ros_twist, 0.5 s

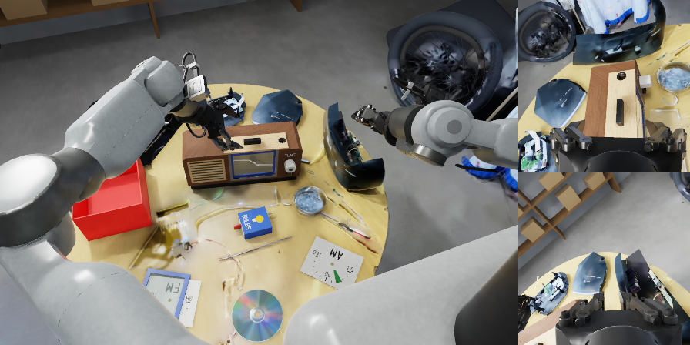R 543 -251 256, 78 -3 -62, -41 -78 -47, 23. L 641 24 205, 15 -61 -77, -94 15 -31, 89. Camera -6 195 891, 58 -20 -79, -33 -94 0

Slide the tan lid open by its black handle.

right_twist: {linear: {x: 0.000, y: 0.000, z: 0.000}, angular: {x: 0.00, y: 0.00, z: 0.00}}
right_gripper: {position: 0.024}
left_twist: {linear: {x: -0.007, y: -0.051, z: -0.013}, angular: {x: 0.00, y: 0.00, z: -0.09}}
left_gripper: {position: 0.089}
